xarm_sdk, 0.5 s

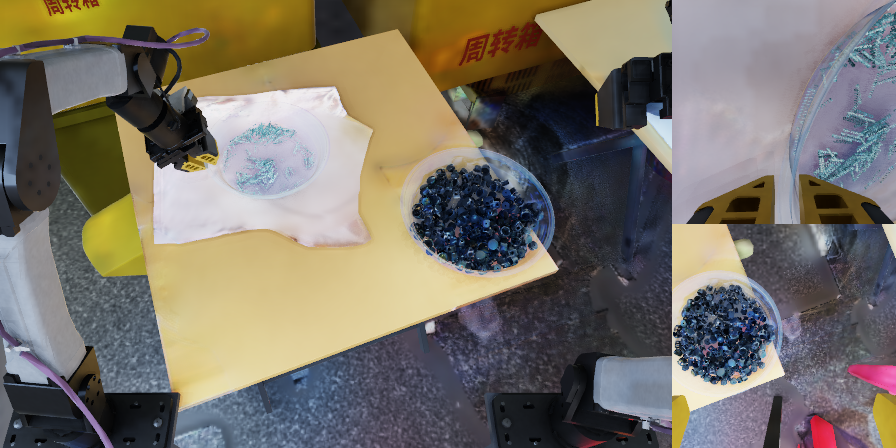R 267 -349 303, 46 0 -89, 0 -100 0, 92. L 407 207 41, 11 -40 -91, 24 -87 42, 8. Camera -125 4 716, 52 -1 -86, 0 -100 1
right.set_servo_cartesian([266.8, -349.1, 302.8, -179.8, -27.1, -0.3])
right.set_gripper_position(843)
left.set_servo_cartesian([407.1, 207.4, 40.9, 155.3, 0.4, 15.4])
left.set_gripper_position(73)

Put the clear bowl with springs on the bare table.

right.set_gripper_position(850)
left.set_servo_cartesian([407.9, 207.7, 89.6, 155.3, 0.4, 15.5])
left.set_gripper_position(0)
